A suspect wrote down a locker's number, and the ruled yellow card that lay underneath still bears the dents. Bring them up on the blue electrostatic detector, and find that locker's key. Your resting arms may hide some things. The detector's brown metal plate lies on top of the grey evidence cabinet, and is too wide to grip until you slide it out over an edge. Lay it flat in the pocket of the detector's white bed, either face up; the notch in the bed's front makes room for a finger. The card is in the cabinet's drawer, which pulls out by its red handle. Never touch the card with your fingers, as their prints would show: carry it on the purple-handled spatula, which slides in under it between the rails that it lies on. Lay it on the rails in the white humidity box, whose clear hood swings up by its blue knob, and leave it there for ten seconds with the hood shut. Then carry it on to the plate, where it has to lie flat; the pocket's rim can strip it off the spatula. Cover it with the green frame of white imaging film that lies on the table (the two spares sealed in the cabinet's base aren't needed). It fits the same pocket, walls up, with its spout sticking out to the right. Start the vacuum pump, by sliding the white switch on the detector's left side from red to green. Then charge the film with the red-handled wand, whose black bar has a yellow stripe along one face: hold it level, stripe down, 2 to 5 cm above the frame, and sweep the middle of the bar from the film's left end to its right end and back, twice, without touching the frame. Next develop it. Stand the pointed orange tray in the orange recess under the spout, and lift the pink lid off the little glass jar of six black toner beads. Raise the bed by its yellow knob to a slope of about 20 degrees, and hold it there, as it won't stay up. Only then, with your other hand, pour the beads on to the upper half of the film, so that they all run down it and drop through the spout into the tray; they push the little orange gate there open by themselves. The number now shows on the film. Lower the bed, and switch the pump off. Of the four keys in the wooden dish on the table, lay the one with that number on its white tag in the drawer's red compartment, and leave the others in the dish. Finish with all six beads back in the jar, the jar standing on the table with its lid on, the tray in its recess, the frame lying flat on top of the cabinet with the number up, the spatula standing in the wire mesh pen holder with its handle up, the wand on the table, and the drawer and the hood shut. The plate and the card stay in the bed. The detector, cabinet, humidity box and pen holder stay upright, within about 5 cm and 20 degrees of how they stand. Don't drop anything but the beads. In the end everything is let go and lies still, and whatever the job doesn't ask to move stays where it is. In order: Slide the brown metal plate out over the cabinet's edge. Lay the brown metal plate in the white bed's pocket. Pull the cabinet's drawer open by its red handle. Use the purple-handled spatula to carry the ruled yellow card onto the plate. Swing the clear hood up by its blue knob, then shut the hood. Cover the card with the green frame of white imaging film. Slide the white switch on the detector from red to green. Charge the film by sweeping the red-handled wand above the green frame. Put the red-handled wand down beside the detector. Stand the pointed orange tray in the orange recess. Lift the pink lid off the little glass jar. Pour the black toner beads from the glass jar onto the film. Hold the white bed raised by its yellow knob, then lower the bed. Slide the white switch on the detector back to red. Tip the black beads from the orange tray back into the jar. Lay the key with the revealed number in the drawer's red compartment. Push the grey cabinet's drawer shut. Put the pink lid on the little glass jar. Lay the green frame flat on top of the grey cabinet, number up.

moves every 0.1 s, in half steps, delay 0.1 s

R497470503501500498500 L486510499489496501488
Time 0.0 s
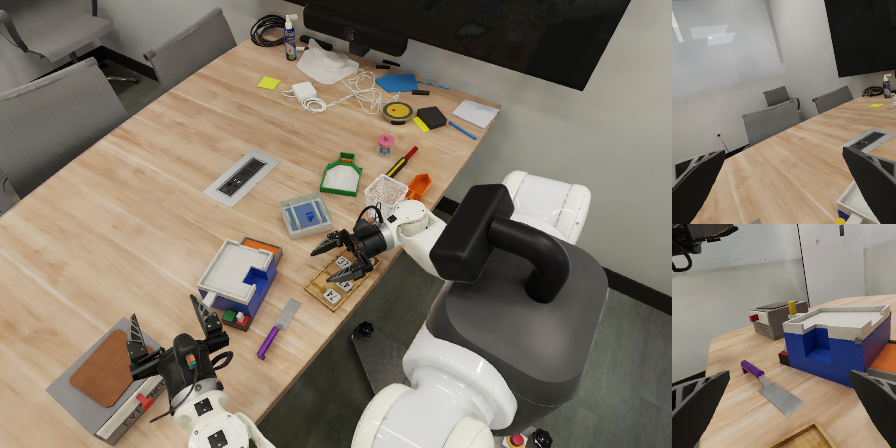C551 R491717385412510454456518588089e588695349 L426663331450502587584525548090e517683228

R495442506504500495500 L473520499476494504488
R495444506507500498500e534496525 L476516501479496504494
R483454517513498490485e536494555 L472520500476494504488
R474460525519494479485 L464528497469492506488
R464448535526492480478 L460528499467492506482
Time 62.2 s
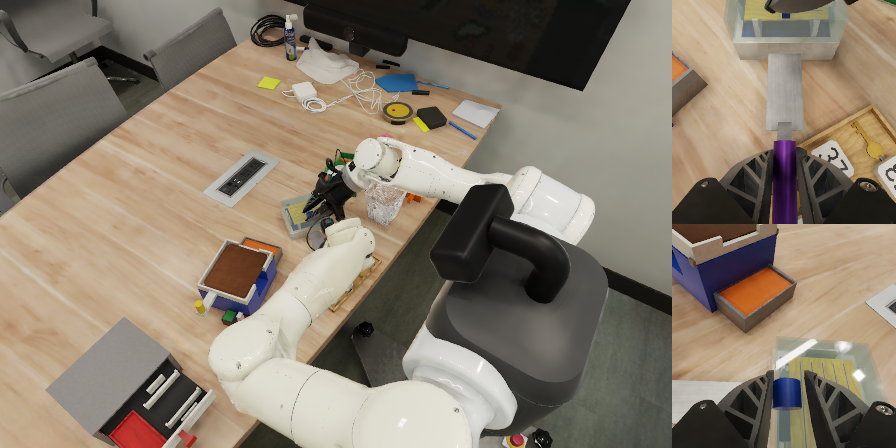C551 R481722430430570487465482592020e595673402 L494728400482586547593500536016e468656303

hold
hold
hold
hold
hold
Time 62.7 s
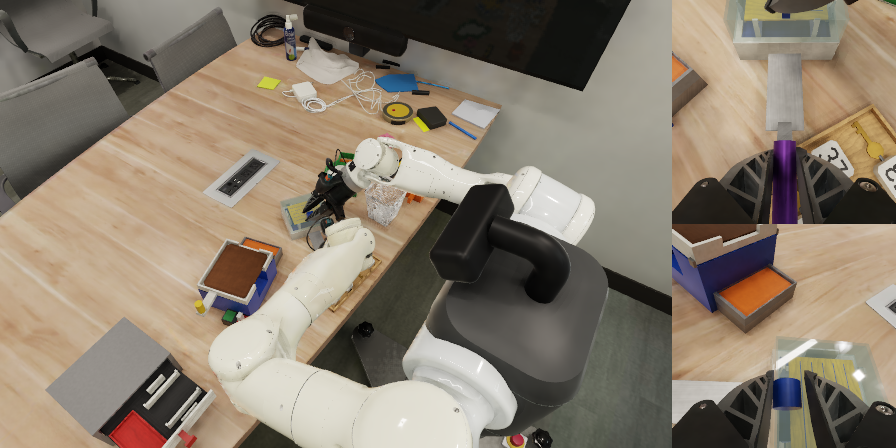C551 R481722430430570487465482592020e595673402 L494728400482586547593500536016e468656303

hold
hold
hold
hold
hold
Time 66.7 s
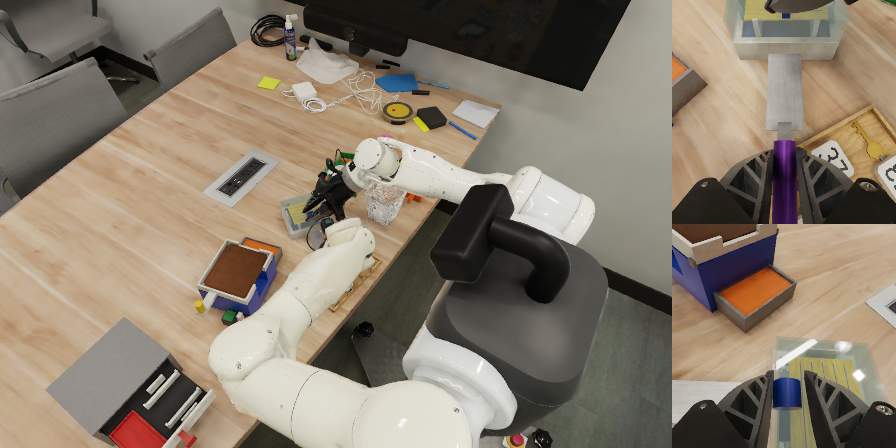C551 R481722430430570487465482592020e595673402 L494728400482586547593500536016e468656303

hold
hold
hold
hold
hold
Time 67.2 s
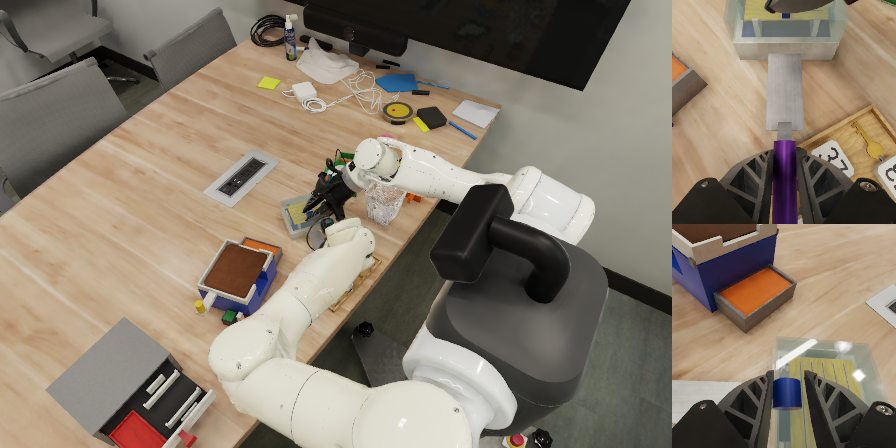C551 R481722430430570487465482592020e595673402 L494728400482586547593500536016e468656303

hold
hold
hold
hold
hold
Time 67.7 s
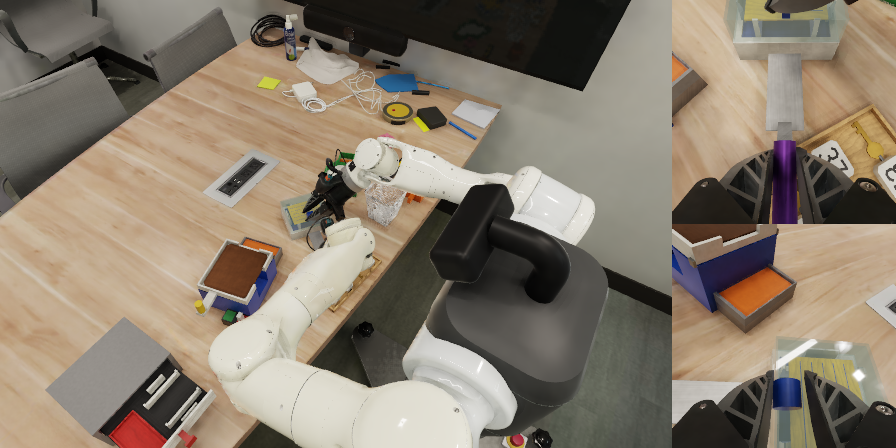C551 R481722430430570487465482592020e595673402 L494728400482586547593500536016e468656303

hold
hold
hold
hold
R496476515497496500500
R492452532493492499500
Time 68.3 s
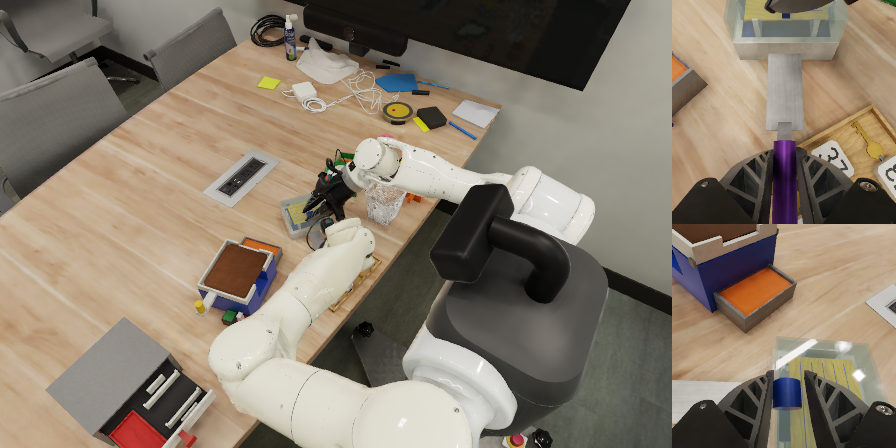C551 R481722430430570486465483592020e594672402 L494728400482586547593500536016e468656303

R481436552493496499500
R471432561494500501500
R471446561494502501500
R474460554494502501500
R479474542
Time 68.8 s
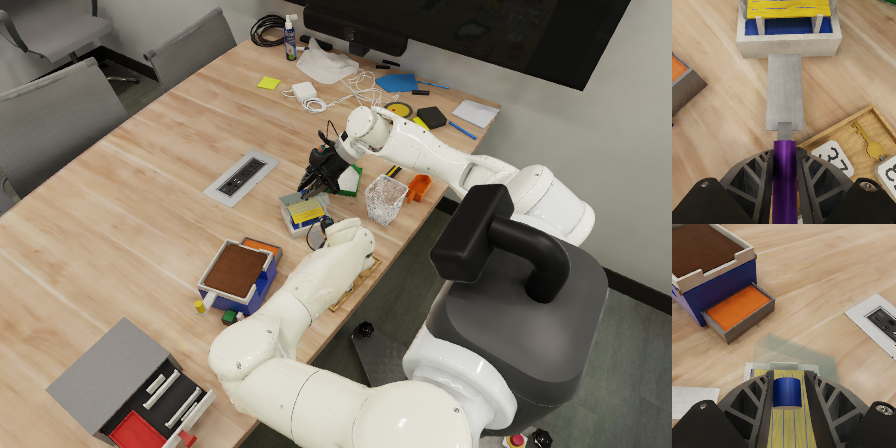C551 R477710442432571479461490592020e584667409 L494728400482586547593500536016e468656303

R487486526
R488490521497500500500
R490494522
R488494524498502499500
R492498517
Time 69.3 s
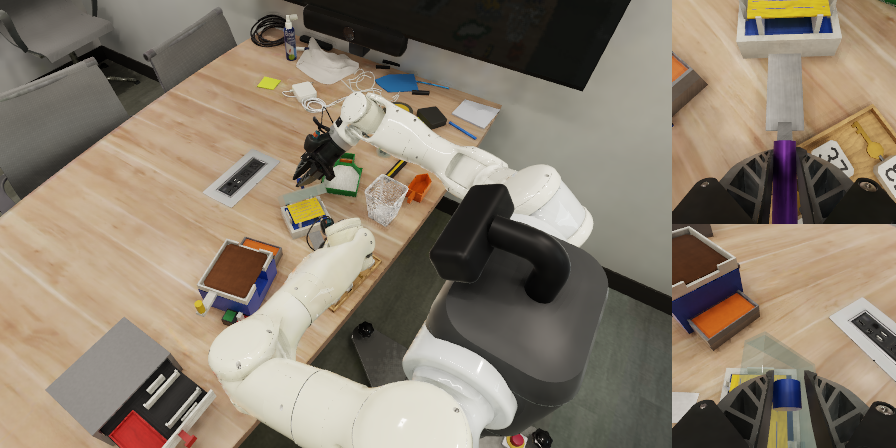C551 R474707448432570478462492592020e577664412 L494728400482586547593500536016e468656303

R494500513498500499500
R494502511
R494502511
R495502509497500497500
R497502507
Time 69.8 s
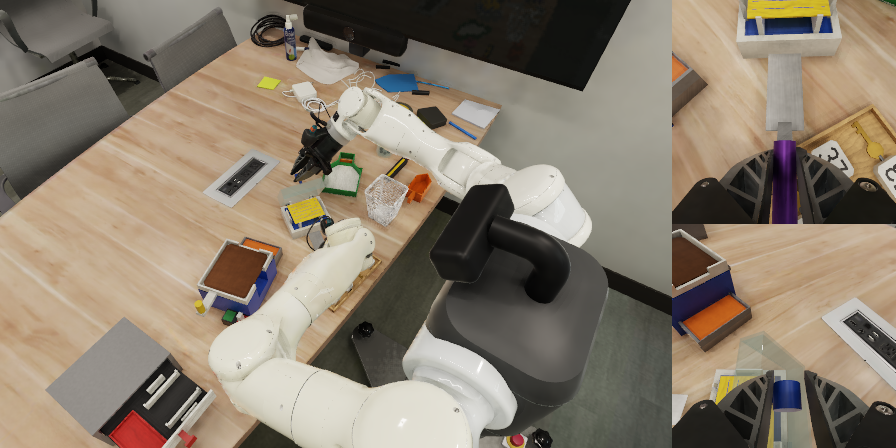C551 R472706452432570477462493592020e573662413 L494728400482586547593500536016e468656303

R498502506
R499504502
R500504500
hold
hold
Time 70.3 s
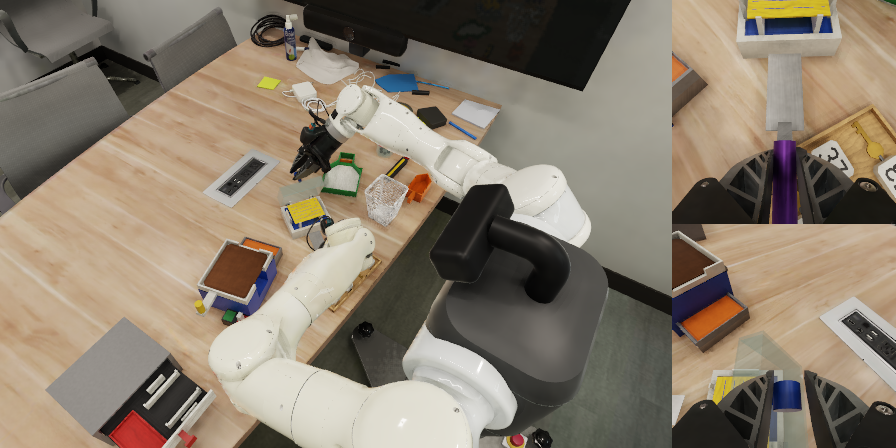C551 R472706453433570477462494592020e571661413 L494728400482586547593500536016e469656304

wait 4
R501504498
hold
R501504498
R501504498
R501504498
R501504498 L498500524500498500490
R501504498 L496500546500494500490
R501504498 L492498555
R501504498 L486500553500496500490
R501504498 L479500552
R501504498 L477498554
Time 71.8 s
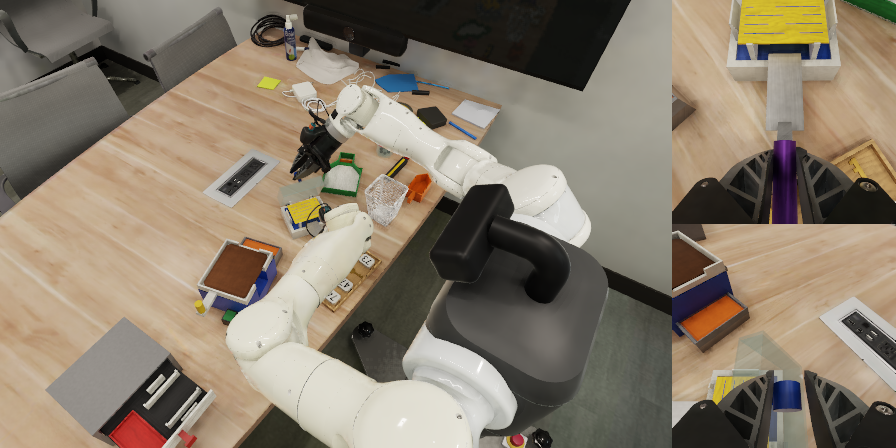C551 R472706453433570477462494592020e571661413 L492729410481587546592500539016e474655312

R501504498 L473496553
R501504498 L472496554
R501504498 L473496553
R501504498 L476496545e536498529
R501504498 L482498532e528502520
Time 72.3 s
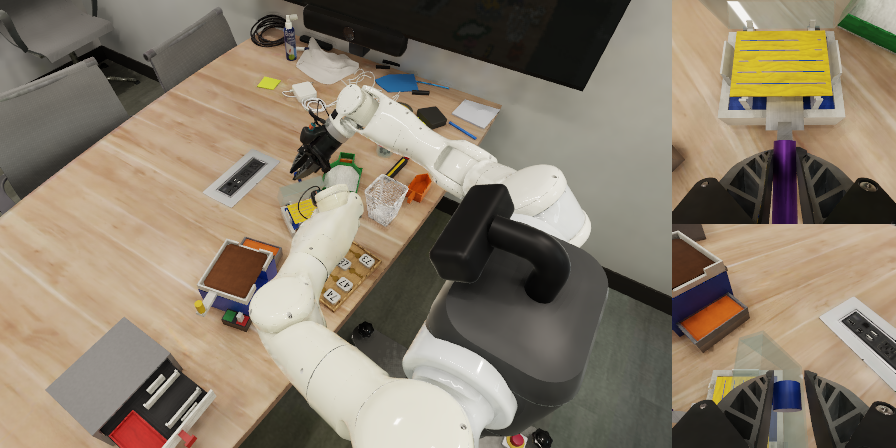C551 R472706453433570477462494592020e571661413 L487728424480586547592500539016e482653320

R501504498 L493502512
R501504498
R501504498 L500490500
R501504498 L500480500
R501504498 L500474503
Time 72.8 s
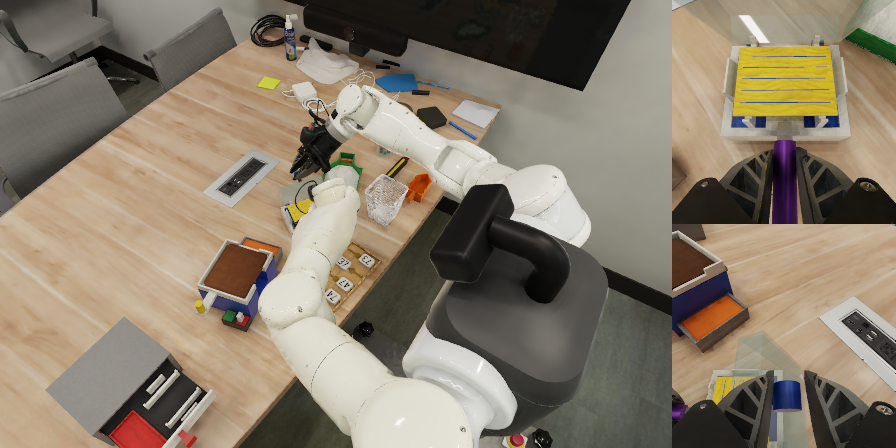C551 R472706453433570477462494592020e571661413 L485727426480586546592500539016e484653322

R501504498 L500474503
R501504498 L502474501
R501504498 L500472500
R501504498 L499482502
R501504498 L500492503
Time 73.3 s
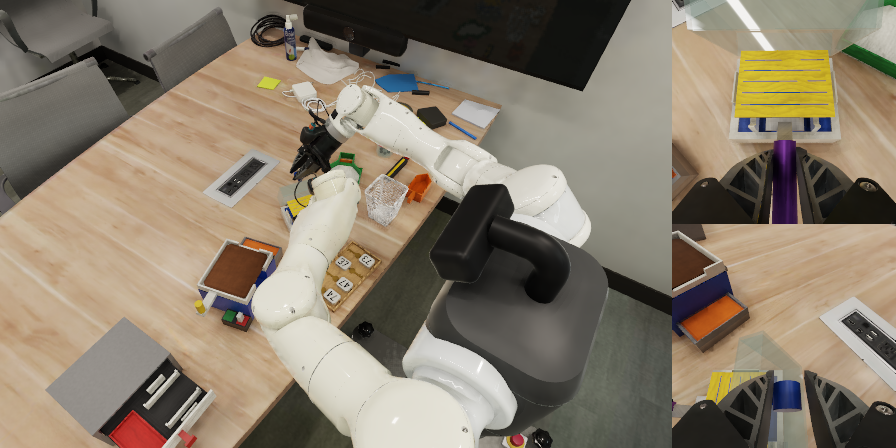C551 R472706453433570477462494592020e571661413 L485722426480586546592500539016e482651322

R501504498
R501504498
R501504498
R501504498
R501504498
R501504498
R501504498
R501504498
R501504498
R501504498
R501504498
R501504498 L511486480500492500490
R501504498 L524470460498484499490
R501504498 L538464453499484494490
R501504498 L535466454501482496490
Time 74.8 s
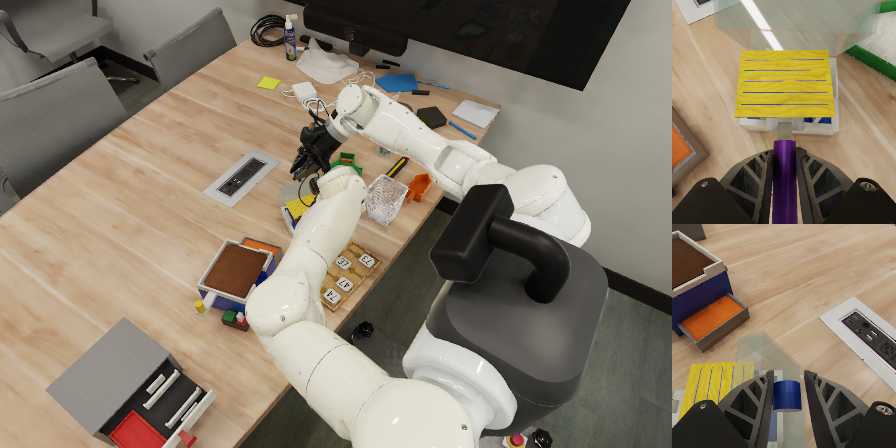C551 R472706453433570477462494592020e571661413 L487717421476587544588501547016e480652320

R501504498 L525472450500482497490
R501504498 L520476449497484497490
R501504498 L504482447498482499490
R501504498 L494488447500482497490
R501504498 L482496442500482497490
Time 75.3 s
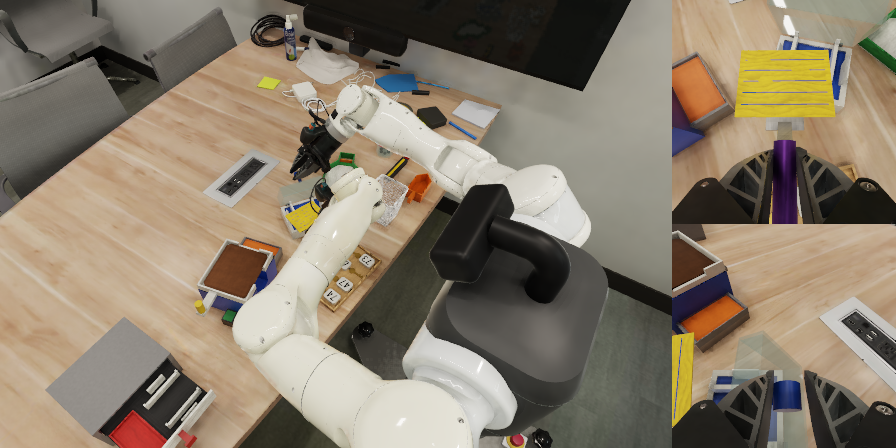C551 R472706453433570477462494592020e571661413 L490710408470588538579500562016e476654314

R501504498 L475498441501482498490e462482467
R501504498 L472502439500482500490e460474467
R501504498 L464500440497482503490
R501504498 L468502438499482502490
R501504498 L469502439500482500490e468480464
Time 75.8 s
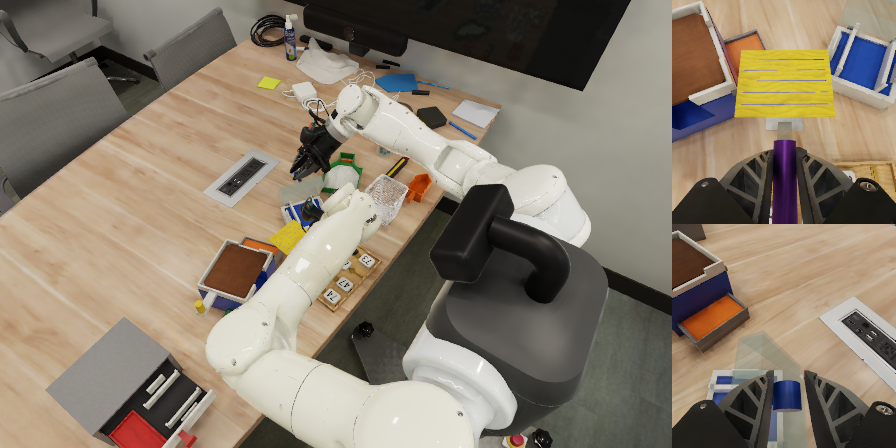C551 R472706453433570477462494592020e571661413 L483710392464588532567500575016e468652306

R501504498 L470502442500482500490e466472465
R501504498 L464500443500482503490
R501504498 L462502451500480503490
R501504498 L457502460500480503490e479470478
R501504498 L451500478500480503490
